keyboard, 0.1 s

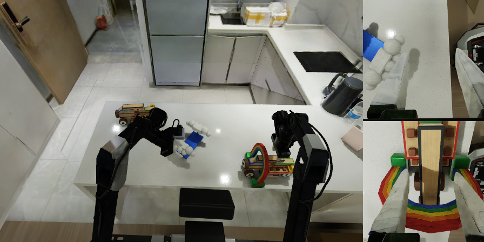R 452 785 451, 17 99 1, 0 1 -100, 49. L -7 707 430, 68 73 -1, -3 0 -100, 50. Camera 957, 0 77 64, 100 -1 0

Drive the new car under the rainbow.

R> d2 f13
